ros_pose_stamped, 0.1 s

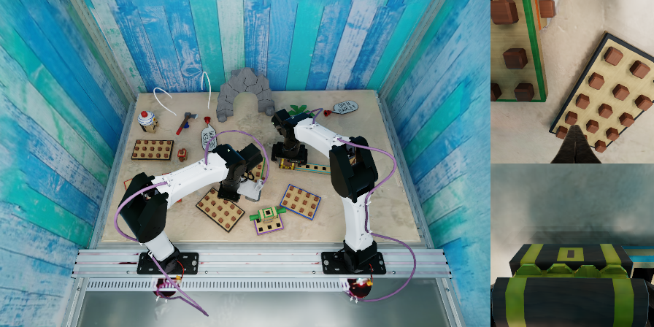R 367 -116 34, 3 0 -100, -16 -99 0, 83. L 212 95 96, 7 7 -100, -98 21 -5, 0. Camera -152 25 943, 49 2 -87, 0 -100 -2
right_pose: {position: {x: 0.3674, y: -0.1164, z: 0.0342}, orientation: {x: 0.997, y: -0.078, z: 0.014, w: 0.001}}
right_gripper: {position: 0.0833}
left_pose: {position: {x: 0.2123, y: 0.0948, z: 0.0961}, orientation: {x: -0.629, y: 0.776, z: 0.007, w: 0.049}}
left_gripper: {position: 0.0000}

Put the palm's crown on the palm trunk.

right_pose: {position: {x: 0.3684, y: -0.1163, z: 0.0770}, orientation: {x: 0.997, y: -0.077, z: 0.016, w: -0.001}}
right_gripper: {position: 0.0839}
left_pose: {position: {x: 0.2122, y: 0.0947, z: 0.0961}, orientation: {x: -0.628, y: 0.776, z: 0.007, w: 0.050}}
